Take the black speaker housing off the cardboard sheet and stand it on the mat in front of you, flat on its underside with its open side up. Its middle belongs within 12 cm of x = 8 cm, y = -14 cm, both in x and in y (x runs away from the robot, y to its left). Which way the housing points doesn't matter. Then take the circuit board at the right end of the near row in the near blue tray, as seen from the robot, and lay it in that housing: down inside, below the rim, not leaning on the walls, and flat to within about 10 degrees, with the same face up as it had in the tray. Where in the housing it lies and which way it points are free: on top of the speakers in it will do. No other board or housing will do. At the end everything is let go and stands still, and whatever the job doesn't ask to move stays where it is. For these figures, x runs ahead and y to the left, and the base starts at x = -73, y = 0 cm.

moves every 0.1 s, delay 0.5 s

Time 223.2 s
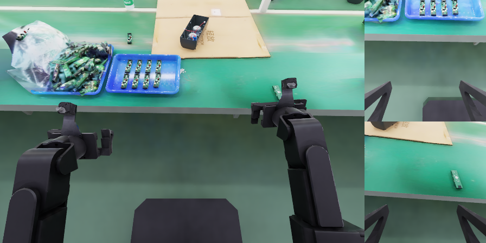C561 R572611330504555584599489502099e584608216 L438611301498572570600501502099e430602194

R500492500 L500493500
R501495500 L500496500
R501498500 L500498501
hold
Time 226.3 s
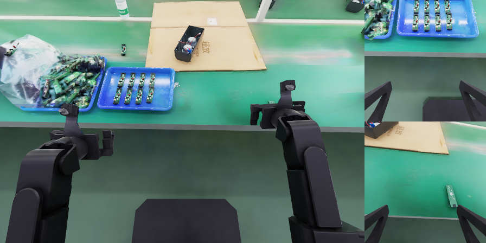C561 R573612330504555584599489502099e584608216 L438612301498572570600501502099e430602193

B519492500
B519492500
B519492500
B519492500
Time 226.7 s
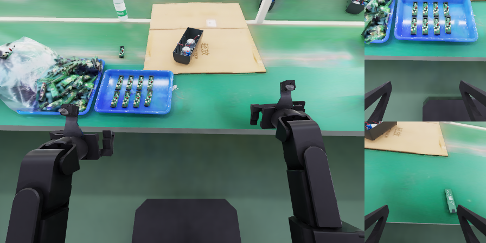C561 R573612330504555584599489502099e584608216 L438612301498572570600501502099e430602193

B519492500
B519492500
B519492500
B519492500
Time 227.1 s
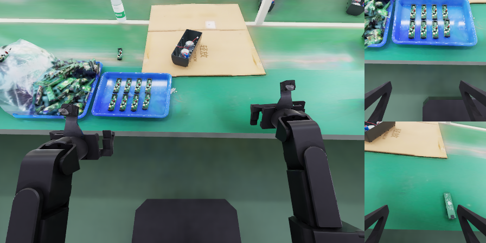C561 R573612330504555584599489502099e584608216 L438612301498572570600501502099e430602193

B519492500
B519493500
B519493500
B519493500
